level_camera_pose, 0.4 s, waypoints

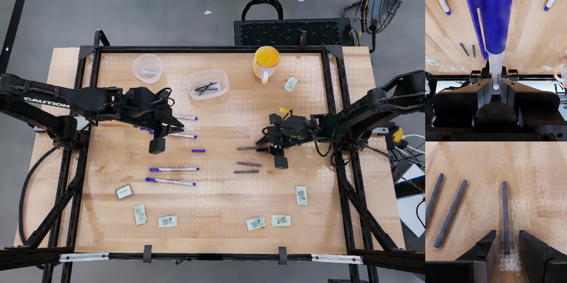R 153 962 294, -77 64 -4, -5 1 100, 20. L -102 819 308, 76 65 -1, 1 0 100, 8. Camera 972, -1 95 31, 100 1 0
R538740323423564496495501600020 L475705327576565499501500600008

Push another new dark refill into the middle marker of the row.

R538741323424565496495500600021 L475705327576565499501500600000
